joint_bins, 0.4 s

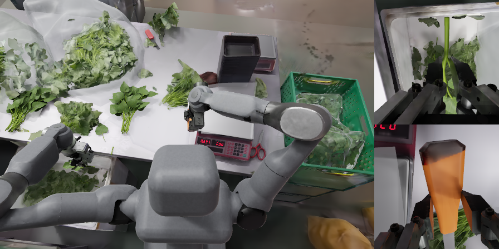R joints -93 -70 76 109 19 25 -48, 426 -20 170, 23 11 -97, -8 99 9, 35. L joints 48 36 10 -115 -21 -10 61, 218 516 42, -10 3 -99, -98 14 11, 11. Camera -86 -6 1095, 47 1 -88, 2 -100 0

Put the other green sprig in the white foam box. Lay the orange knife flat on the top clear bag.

105 109 143 120 118 117 133 83 126 124 160 136 149 122 101 15
